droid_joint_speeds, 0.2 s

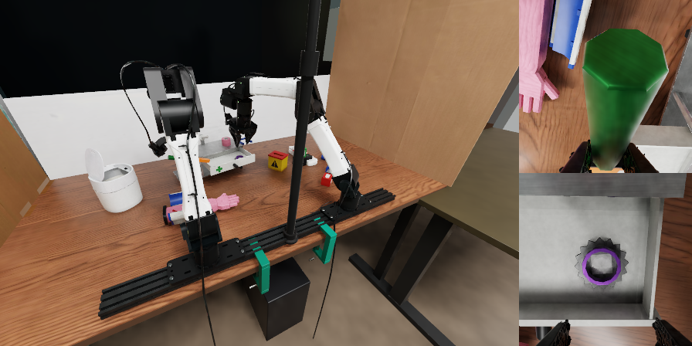R joints 32 127 127 -80 5 19, 403 -13 177, 19 1 -98, 21 -98 3, 46. L joints 1 102 94 -80 11 -99, 334 223 193, 3 -18 -98, 99 17 -1, 15. Camera -386 284 528, 77 -37 -51, -43 -90 0

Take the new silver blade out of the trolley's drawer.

[0.00, -0.02, -0.36, 0.39, 0.04, 0.02, 0.51, 0.00, 0.00, 0.00, 0.00, 0.00, 0.00, 1.00]
